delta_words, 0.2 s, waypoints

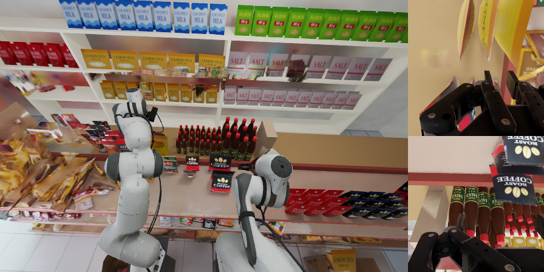R 265 737 425, 2 87 49, -100 1 3, 88. L -393 879 791, 0 100 -3, -2 -3 -100, 25. Camera 1155, 2 76 65, 100 -3 0

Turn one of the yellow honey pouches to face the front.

L right 54 up 3 near 1 tipaway 1 cw 4 open 1
